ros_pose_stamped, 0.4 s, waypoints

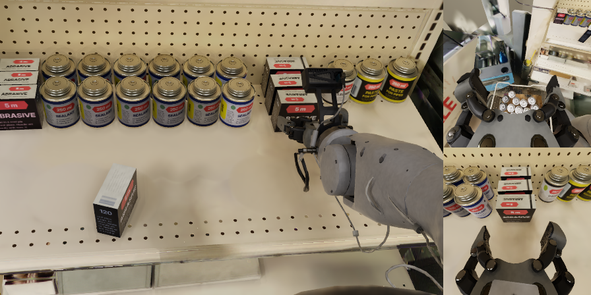R 403 -560 73, 65 -63 -42, -70 -72 0, 112. L 360 444 180, 88 -38 -27, -40 -92 0, 121. Camera 145 136 706, 38 -59 -72, -78 -62 9
right_pose: {position: {x: 0.4026, y: -0.5602, z: 0.0727}, orientation: {x: 0.779, y: -0.317, z: 0.501, w: 0.203}}
right_gripper: {position: 0.1124}
left_pose: {position: {x: 0.3597, y: 0.4439, z: 0.1804}, orientation: {x: 0.781, y: -0.160, z: 0.591, w: 0.123}}
left_gripper: {position: 0.1206}

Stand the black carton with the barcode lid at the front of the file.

right_pose: {position: {x: 0.3933, y: -0.5498, z: 0.1045}, orientation: {x: 0.795, y: -0.323, z: 0.477, w: 0.193}}
right_gripper: {position: 0.1190}
